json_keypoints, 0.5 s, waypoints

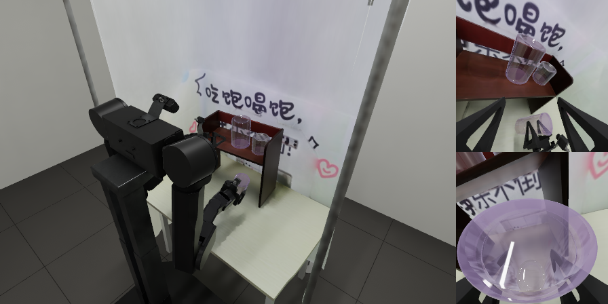R 408 -79 152, 98 10 -19, 4 -95 -31, 65. L 402 49 379, 92 -31 -26, -17 -88 45, 87. Camera -409 -674 1050, 64 52 -56, 63 -77 0
{"right": {"points": [291.0, -90.9, 174.8, 406.6, -38.6, 165.6, 409.9, -118.8, 139.1]}, "left": {"points": [292.4, 85.6, 409.7, 393.2, 1.5, 402.8, 411.3, 95.5, 354.5]}}

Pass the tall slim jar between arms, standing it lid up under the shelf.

{"right": {"points": [347.9, -72.4, 159.1, 464.8, -51.4, 131.5, 463.6, -95.1, 128.2]}, "left": {"points": [339.3, 68.0, 458.3, 441.2, -10.1, 426.3, 456.4, 98.2, 404.6]}}
